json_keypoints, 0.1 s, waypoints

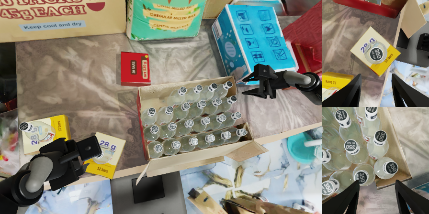R 464 -346 234, 19 50 -85, 96 -29 5, 47. L 303 229 273, 10 -40 -91, -97 -26 0, 40. Camera 275 113 822, 24 -21 -95, -17 -97 17
{"right": {"points": [440.6, -405.3, 335.0, 431.6, -335.9, 231.9, 495.9, -355.2, 235.2]}, "left": {"points": [290.1, 276.7, 382.3, 273.6, 220.9, 273.2, 331.4, 236.2, 273.0]}}

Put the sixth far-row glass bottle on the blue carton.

{"right": {"points": [470.6, -437.3, 297.9, 467.2, -355.9, 204.7, 524.0, -375.8, 204.7]}, "left": {"points": [288.9, 276.1, 384.4, 272.3, 219.1, 275.8, 331.3, 235.0, 275.5]}}
